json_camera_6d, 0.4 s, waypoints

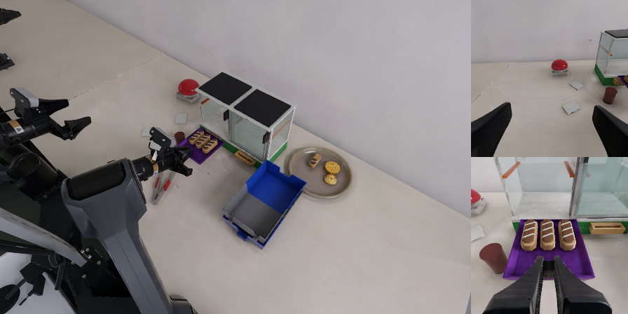R -148 -17 799, 57 -29 77, 77 50 -38, 12. L -463 -130 745, 56 -46 69, 79 53 -30, 100. Camera 698, 0 -63 -78
{"right": {"position": [-0.148, -0.017, 0.799], "rotation": [0.278, -0.815, -0.508, 0.774, 0.503, -0.385], "gripper": 0.012}, "left": {"position": [-0.463, -0.130, 0.745], "rotation": [0.224, -0.715, -0.662, 0.795, 0.527, -0.300], "gripper": 0.100}}

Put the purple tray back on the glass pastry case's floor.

{"right": {"position": [-0.130, -0.065, 0.828], "rotation": [0.271, -0.818, -0.507, 0.776, 0.497, -0.388], "gripper": 0.000}, "left": {"position": [-0.463, -0.129, 0.745], "rotation": [0.223, -0.716, -0.662, 0.795, 0.527, -0.302], "gripper": 0.100}}
